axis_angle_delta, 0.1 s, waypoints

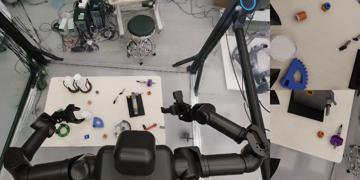R 366 -223 205, 42 33 -85, 36 -92 -18, 94. L 341 408 73, 29 -50 -82, -87 -50 0, 80. Camera 48 -5 1288, 38 0 -93, 0 -100 -1

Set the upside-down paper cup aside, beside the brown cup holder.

right position: 0.0 0.0 0.0; rotation: -0.07 -0.11 0.99 0.4
left position: 0.0 -0.4 -0.6; rotation: 0.08 0.47 0.88 0.5; gripper: 8.1
